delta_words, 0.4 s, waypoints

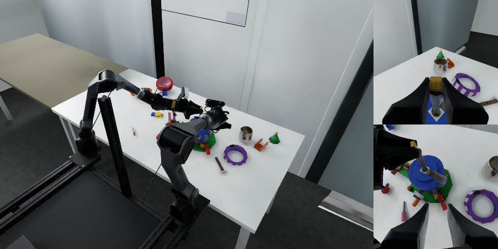R 113 729 884, -2 76 65, 98 15 -16, 26. L 71 745 1029, 96 26 7, 8 -1 -100, 18. Camera 948, 0 63 77, 100 -1 0

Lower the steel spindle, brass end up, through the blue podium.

R right 0 tipaway 0 L left 2 down 10 tipleft 1 close 15
